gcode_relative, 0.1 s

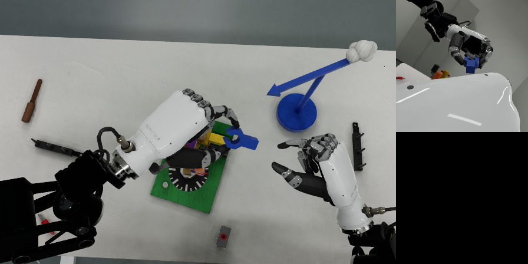R 362 -110 310, 12 98 12, 77 -17 61, 26, tips -42 130 183, -42 176 195, -48 131 147, -67 136 137, -87 143 129. L 381 -34 341, 1 -90 -44, 77 -28 58, 31, tips 18 108 196, 16 174 200, 28 130 154, 49 134 148, 71 139 144. Camera 195 9 956, 30 2 -96, 6 -100 0

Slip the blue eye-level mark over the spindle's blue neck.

T1 G91 G1 X1.1 Y7.0 Z8.7 A2.0 B-0.7 C-0.8 S33.4
T2 G91 G1 X-4.7 Y-0.2 Z1.1 A-1.1 B-0.8 C0.2 S0.0
